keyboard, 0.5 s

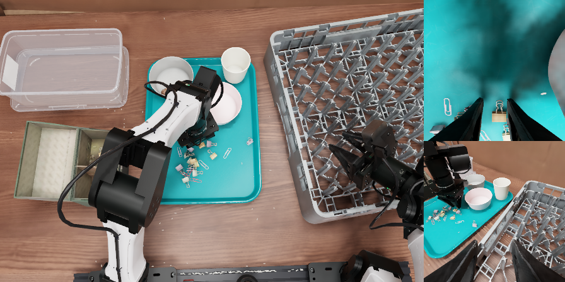R 260 702 219, -62 40 67, 74 1 67, 39. L -49 884 289, 1 100 -1, 90 0 45, 28. Camera 906, -1 95 30, 100 1 0

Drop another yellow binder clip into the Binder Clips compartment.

L> a1 x1
